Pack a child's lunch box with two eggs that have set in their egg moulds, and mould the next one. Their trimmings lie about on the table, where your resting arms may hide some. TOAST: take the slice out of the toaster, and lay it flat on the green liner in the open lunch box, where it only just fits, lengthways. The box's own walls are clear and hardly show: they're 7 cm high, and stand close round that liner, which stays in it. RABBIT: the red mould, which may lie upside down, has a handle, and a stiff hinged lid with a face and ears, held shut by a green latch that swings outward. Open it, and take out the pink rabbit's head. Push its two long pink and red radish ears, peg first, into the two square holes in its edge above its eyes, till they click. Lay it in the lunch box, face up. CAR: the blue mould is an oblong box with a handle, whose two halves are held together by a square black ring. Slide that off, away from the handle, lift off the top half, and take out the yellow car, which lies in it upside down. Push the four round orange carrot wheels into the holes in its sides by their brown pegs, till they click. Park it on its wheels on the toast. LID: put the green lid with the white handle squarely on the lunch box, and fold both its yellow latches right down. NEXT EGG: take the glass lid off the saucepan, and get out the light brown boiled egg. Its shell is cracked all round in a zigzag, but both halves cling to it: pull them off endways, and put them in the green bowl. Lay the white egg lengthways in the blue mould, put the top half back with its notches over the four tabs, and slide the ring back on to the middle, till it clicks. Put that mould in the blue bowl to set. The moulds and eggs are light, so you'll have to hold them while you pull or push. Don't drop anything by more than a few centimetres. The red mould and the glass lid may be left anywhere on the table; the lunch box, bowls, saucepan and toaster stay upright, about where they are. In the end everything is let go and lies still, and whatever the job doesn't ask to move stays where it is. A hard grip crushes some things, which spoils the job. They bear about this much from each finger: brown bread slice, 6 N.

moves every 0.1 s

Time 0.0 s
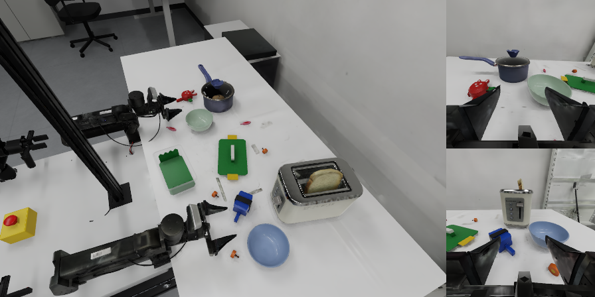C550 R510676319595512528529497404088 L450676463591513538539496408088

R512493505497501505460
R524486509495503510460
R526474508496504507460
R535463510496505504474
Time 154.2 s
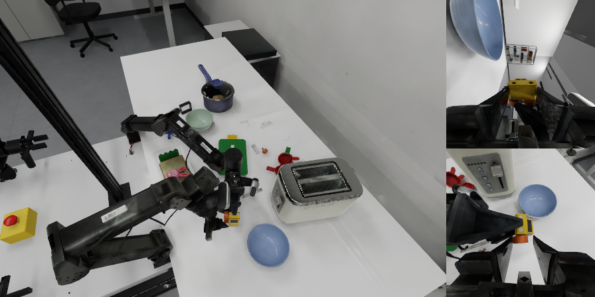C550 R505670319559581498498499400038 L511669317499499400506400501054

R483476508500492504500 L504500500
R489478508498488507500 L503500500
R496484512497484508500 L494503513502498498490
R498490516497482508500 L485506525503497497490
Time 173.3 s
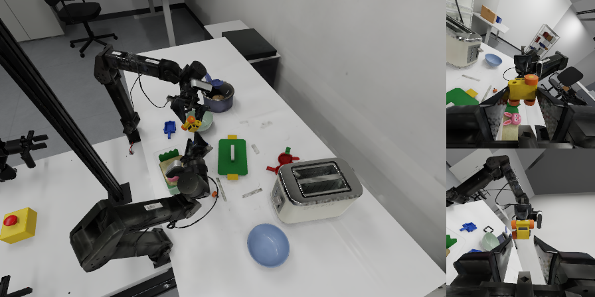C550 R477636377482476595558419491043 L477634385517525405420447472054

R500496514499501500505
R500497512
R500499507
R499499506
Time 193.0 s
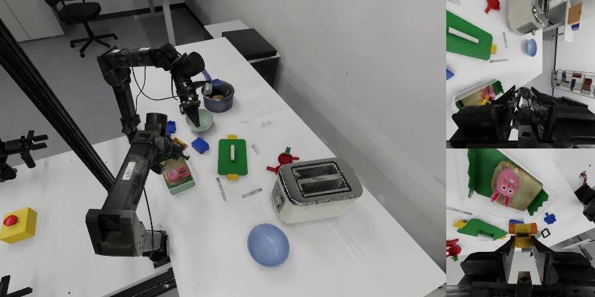C550 R458664386512583555417478551029 L482633382530567433516427434031

R482515498478508507490
R490510496485506504490
R491509495486506504490
R491508497485506504490
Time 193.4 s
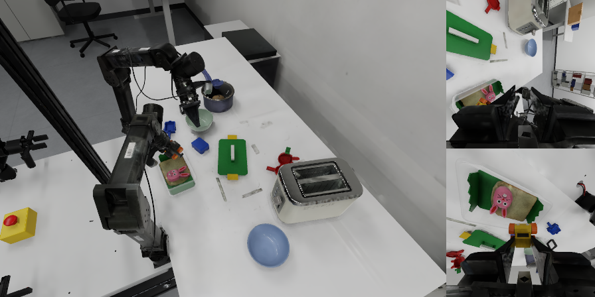C550 R453667387510592538422484560029 L482633382530567433516427434031

R490509497486505504490
R491508494486504504490
R492506495486504504490
R492506495486504504490
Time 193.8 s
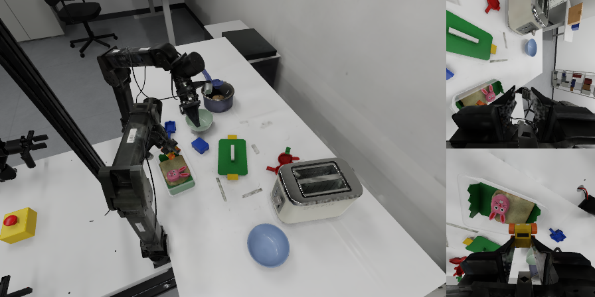C550 R450669388508597524425490566029 L482633382530567433516427434031

R493506494488503504490
R493506492486504505490
R492505493484504505490
R492506493484504505490
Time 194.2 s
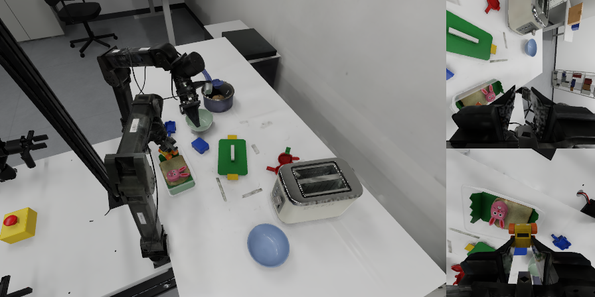C550 R448670389504599510428496570029 L482633382530567433516427434031

R495504491489503503490
R498502491493502502490
R499500492496501501490
R499501493496501501490
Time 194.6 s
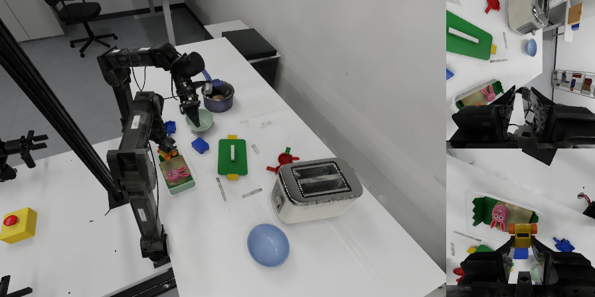C550 R447671388503600506429498571029 L482633382530567433516427434031

R499502493496500501490
R499502493496500501490
R499501495
R500501497
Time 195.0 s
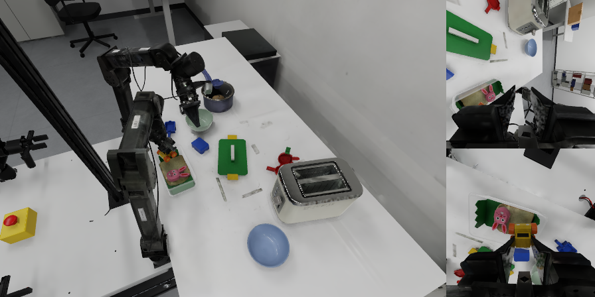C550 R447671387503600503430500571029 L482633382530567433516427434031

hold
hold
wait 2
R500512500
R500523500500501500490
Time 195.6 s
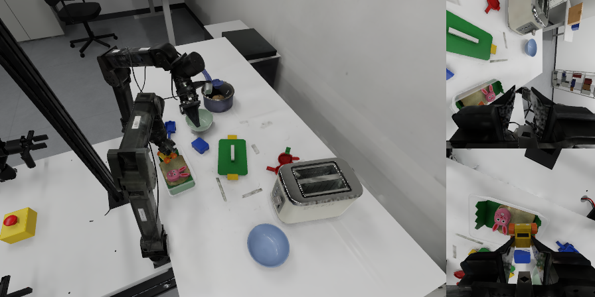C550 R447674386502600501430501571029 L482633382530567433516427434031

R500518501
R500515503
R500516503
R500518502
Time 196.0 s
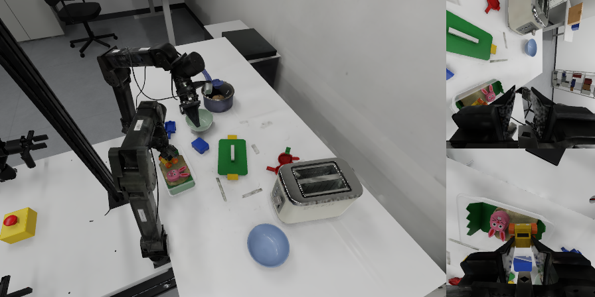C550 R447681386502600501430501571029 L482633382530567433516427434031

R500511503
R500509503
R500509502
R500509501
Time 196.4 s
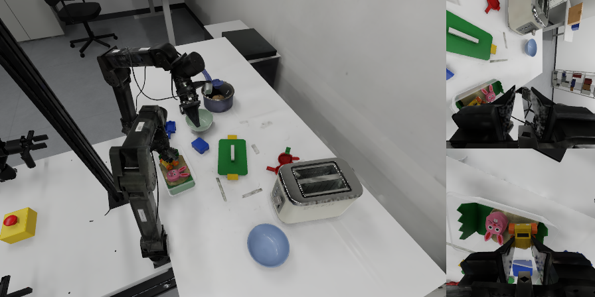C550 R447685386502600501430501571029 L482633382530567433516427434031

R500508502
R500505502
R500506501
R501507501
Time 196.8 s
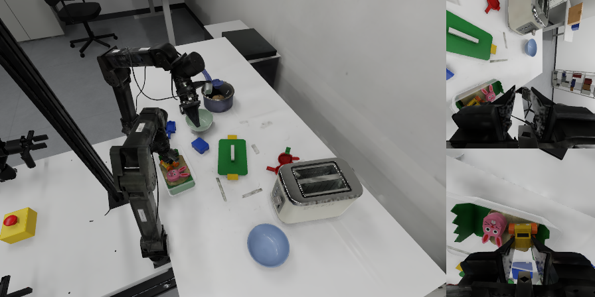C550 R447687386502600502430501571029 L482633382530567433516427434031

R501507501
R500504502
R500502501
hold
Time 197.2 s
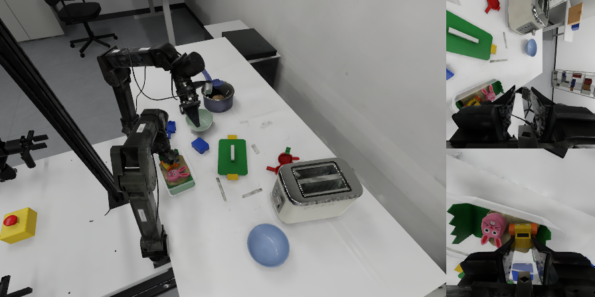C550 R447688386502600502430500572029 L482633382530567433516427434031

hold
hold
hold
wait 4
R500500501500500500514 L498502515500498500500
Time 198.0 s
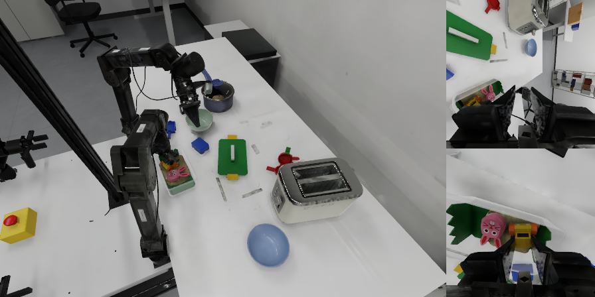C550 R447689386502600502430500572029 L482634383530568433516427434031

R500500500500500500514 L496504529500496500500
R500500500500500500512 L496504536500495499500
R500493500 L494503536500496498500
R500486499 L494503536500497499500
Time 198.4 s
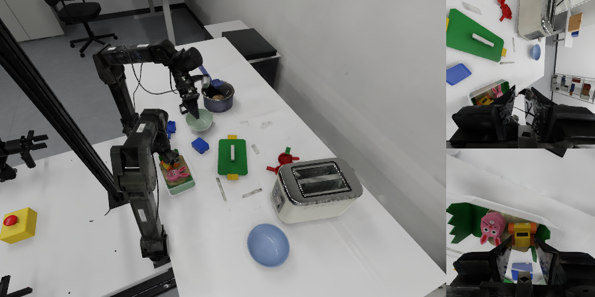C550 R447687387502600503430500572041 L481636396535568435520427435031

R500483498 L495503535500497499500
R500475497 L493504535500498500500
R500467497 L492505536500498500500
R500466496 L492504534500498500500
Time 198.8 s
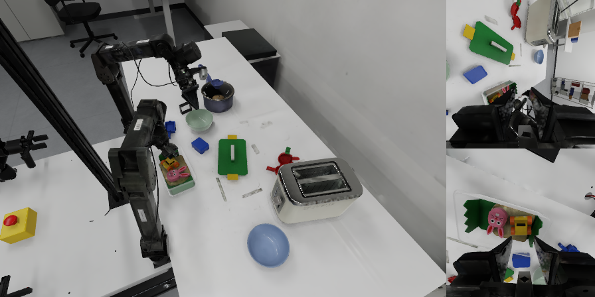C550 R447677388502600504430498572041 L479637410538568437523427436031

R501475494498503501500 L492504534500497499500
R502483495498507501500 L492504535500496499500
R502486496498508501500 L492504534500496500500
R506493498499513502500 L494502519
